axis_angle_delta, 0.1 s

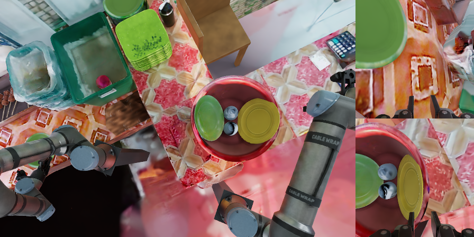R 521 -457 534, -8 31 -95, 31 -90 -32, 24. L -130 725 149, 70 31 -65, 69 -5 72, 24. Camera 219 -114 1382, 11 14 -98, 35 -93 -10

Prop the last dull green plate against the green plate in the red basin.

right position: 0.0 0.0 0.0; rotation: -0.45 0.88 0.17 0.1; gripper: 2.4
left position: -8.0 3.8 -4.6; rotation: -0.21 -0.36 0.91 23.6; gripper: 2.4
